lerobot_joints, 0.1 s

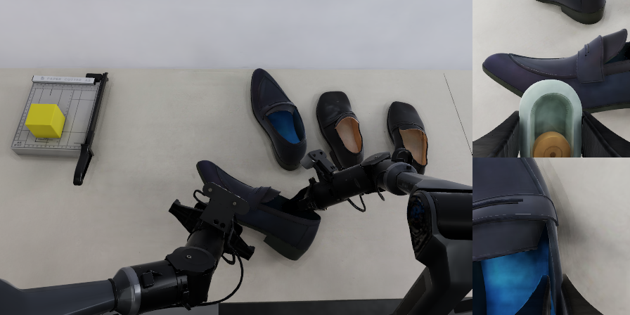R joints -1 112 -50 60 60 -77, 286 -159 56, -6 75 -66, 47 -57 -68, 6. L joints -70 90 -54 55 43 -72, 233 -1 166, 65 -21 -73, -50 -84 -21, 42. Camera -11 3 859, 47 -5 -88, -4 -100 4
{"right_j1.pos": -1.4, "right_j2.pos": 111.8, "right_j3.pos": -50.2, "right_j4.pos": 59.7, "right_j5.pos": 60.3, "right_j6.pos": -77.1, "right_grip.pos": 6, "left_j1.pos": -69.9, "left_j2.pos": 90.5, "left_j3.pos": -53.9, "left_j4.pos": 54.7, "left_j5.pos": 43.3, "left_j6.pos": -72.2, "left_grip.pos": 42}

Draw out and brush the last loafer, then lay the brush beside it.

{"right_j1.pos": -1.1, "right_j2.pos": 114.5, "right_j3.pos": -49.1, "right_j4.pos": 61.7, "right_j5.pos": 63.8, "right_j6.pos": -78.2, "right_grip.pos": 0, "left_j1.pos": -72.6, "left_j2.pos": 94.7, "left_j3.pos": -57.6, "left_j4.pos": 57.1, "left_j5.pos": 46.3, "left_j6.pos": -74.2, "left_grip.pos": 0}
